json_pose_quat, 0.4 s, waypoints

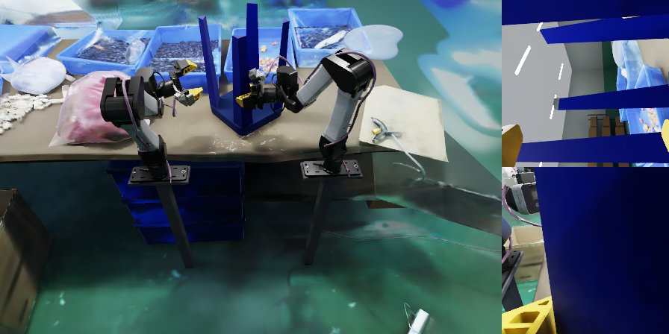R 215 13 887, 13 99 -8, 99 -12 3, 36. L 246 166 946, 39 -92 10, 10 -6 -99, 94. Camera -757 -6 1520, 69 -1 -72, -3 -100 -1
{"right": {"position": [0.215, 0.013, 0.887], "rotation": [0.441, -0.544, -0.493, -0.516], "gripper": 0.036}, "left": {"position": [0.246, 0.166, 0.946], "rotation": [0.172, -0.111, 0.662, -0.721], "gripper": 0.094}}

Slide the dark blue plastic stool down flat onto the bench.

{"right": {"position": [0.213, 0.013, 0.879], "rotation": [0.451, -0.538, -0.489, -0.518], "gripper": 0.000}, "left": {"position": [0.245, 0.166, 0.947], "rotation": [0.176, -0.108, 0.663, -0.720]}}
